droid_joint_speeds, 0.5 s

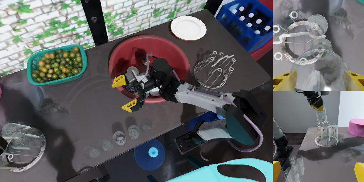R joints 23 83 45 34 -67 -2, 266 -27 276, -1 100 -1, 100 1 -3, 94. L joints 30 75 91 -79 11 9, 257 423 291, 49 6 -87, 30 -95 10, 58. Camera 41 4 808, 37 -17 -91, -41 -91 0

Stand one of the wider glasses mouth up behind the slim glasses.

[0.00, 0.00, 0.01, -0.01, 0.00, 0.00, 0.00, -0.78, -0.60, -0.95, 1.17, 0.62, -1.66, 0.44]
